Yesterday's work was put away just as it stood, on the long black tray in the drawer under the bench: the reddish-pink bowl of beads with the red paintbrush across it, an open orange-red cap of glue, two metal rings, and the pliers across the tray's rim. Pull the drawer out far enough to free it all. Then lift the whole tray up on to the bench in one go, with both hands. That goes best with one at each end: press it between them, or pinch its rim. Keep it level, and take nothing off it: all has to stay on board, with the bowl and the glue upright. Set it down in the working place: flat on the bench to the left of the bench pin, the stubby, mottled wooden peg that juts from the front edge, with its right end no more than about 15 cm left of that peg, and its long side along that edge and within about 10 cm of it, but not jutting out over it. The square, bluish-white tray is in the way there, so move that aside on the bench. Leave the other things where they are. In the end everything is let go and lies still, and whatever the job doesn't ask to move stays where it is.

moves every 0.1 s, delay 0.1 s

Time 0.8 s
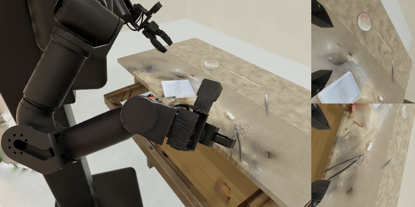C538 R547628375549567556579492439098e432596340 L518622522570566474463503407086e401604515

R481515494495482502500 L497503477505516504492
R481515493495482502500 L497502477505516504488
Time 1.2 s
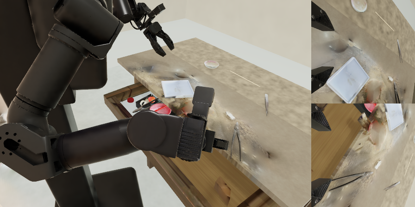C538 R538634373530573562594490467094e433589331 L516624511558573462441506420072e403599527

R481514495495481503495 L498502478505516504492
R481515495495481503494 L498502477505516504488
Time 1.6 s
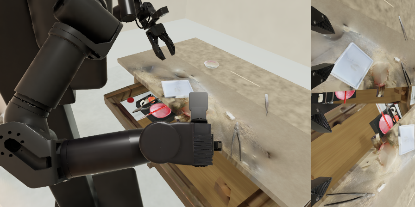C538 R532639372513577562599491491090e438585325 L515625502546577456426506433061e409595537

R481514495494482502500 L499501479505515503492
R482514495494482502495 L499501478505516503488
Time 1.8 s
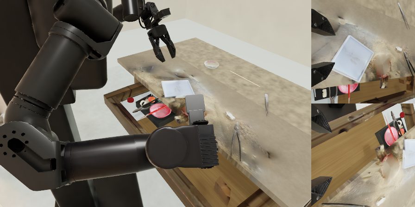C538 R527642371502580560599492508088e441582322 L515626497537581454417506444054e415592542

R481514496495481502495 L499501478505516504492
R482514495495481502494 L500500479505516504489
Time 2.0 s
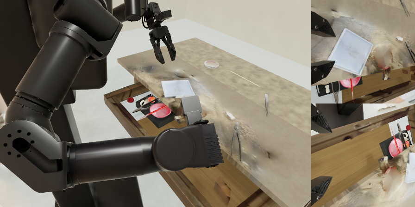C538 R524644370495582558598493518087e443581320 L514626493531582453413505451049e419591545

R484512495495483501500e519484486 L501499481504514503492
R490508497497489501500e514485488 L502499488503509501494
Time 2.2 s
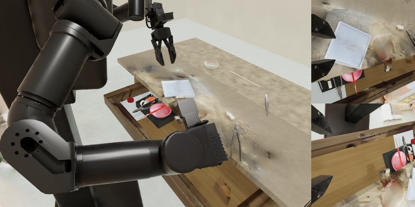C538 R521646369487583554595495531084e447579318 L513627488523585452408503461044e426588548

R489507497497491502500 L502499490503508500492
R489507498497491501500 L500500490503508501493
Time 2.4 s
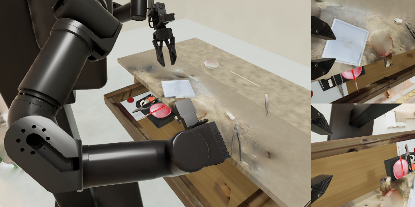C538 R519648369483584551592496538083e450576316 L514626486519586452406503467040e430587550

R491506498498491501500 L500500491502507502495
R493505498498492501500e511490493 L501500493502506501500
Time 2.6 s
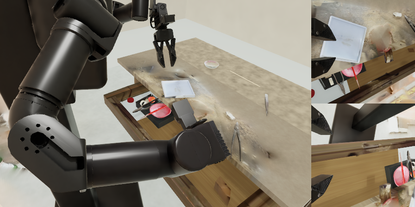C538 R516649369478585547589497545082e452574315 L513627483515587453404501473034e434586550

R495504498498494501500e510489493 L501500494502505500500
R494503498498495501500 L500500494501504501500
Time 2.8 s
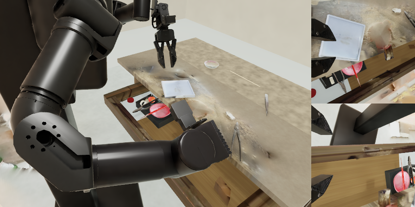C538 R515650368476586545587498550082e454573314 L513627482513588453403502477034e436586551

R494504498499496501500 L501500495501503501500
R495504498499496500500 L501500495501504500500
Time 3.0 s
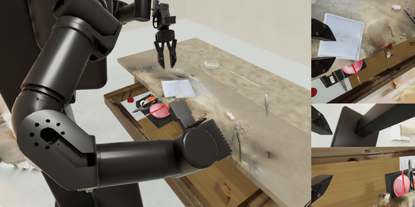C538 R514650368475586544586499551082e455572314 L513627481511588454402501478034e438586551

R496504498499495500500 L500500495501504501500
R498502499499496500500e508493496 L500500496
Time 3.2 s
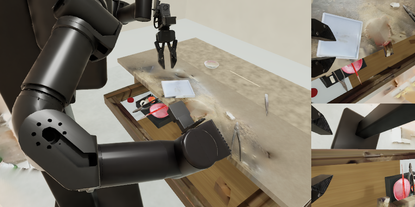C538 R513651368473586543584499554082e456572313 L513627480509588454402501481034e439586551

Re505493497 L502499498
hold
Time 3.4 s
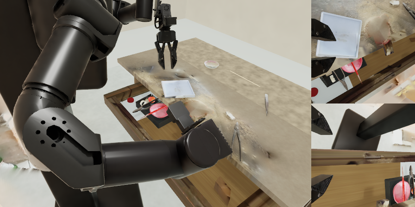C538 R513651368472587542583499556082e457571313 L513627480509588454402500482034e440585551

hold
hold
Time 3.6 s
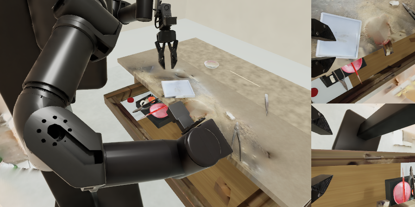C538 R513651368472587542583500556082e457570313 L513627480509588454402500482034e441586551

hold
R498507504500501500494 L497508496500501500500
R498514508500501500494 L495515493
R496522513500500500495 L490525487500503501495
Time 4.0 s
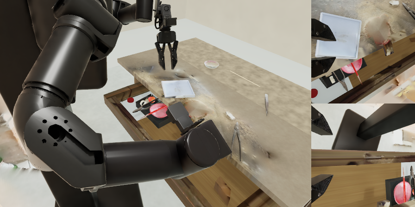C538 R512654369472587542583500556079e457571313 L513629479509588454401501483034e440586550

R497526515 L488530484500503501495
R497523514 L488527485499503501500
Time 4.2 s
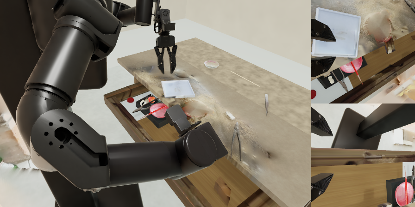C538 R512658371473587542583500556077e458572313 L512633477508589454401501484032e439588549

R497522512 L489527486
R497522511 L491527487500502501500
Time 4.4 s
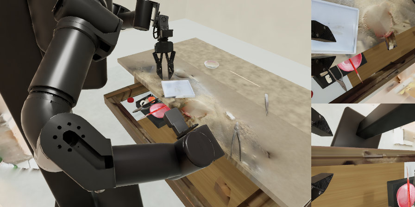C538 R511663374472587541583500556077e459574314 L510639474507588454401501486030e437589548

R497515507 L492519489
R498513506 L497513492
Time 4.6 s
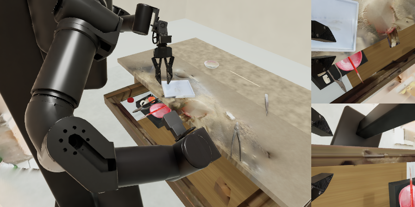C538 R510667376472587542583500556077e460576316 L508644471506589454401500488030e437591547

R498515506 L500511494
R497512506 L499509495
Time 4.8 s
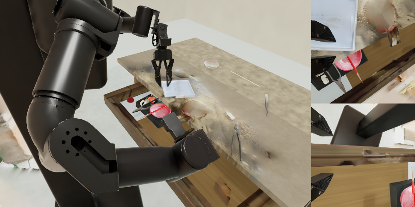C538 R510670376472587541583500556077e460578316 L508646470506589454401500488030e437592546

R499509505 L499507496
R500508504 L500506497
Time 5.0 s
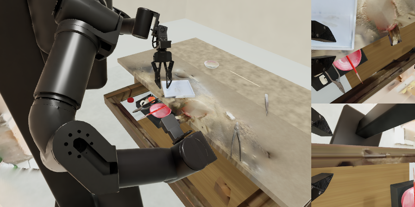C538 R509672378472587541583500556077e460579317 L508648469506589454401500488030e437593545

R500505503500500500460 L499504497500500500470
R500502501500500500460 L500501499500500500470
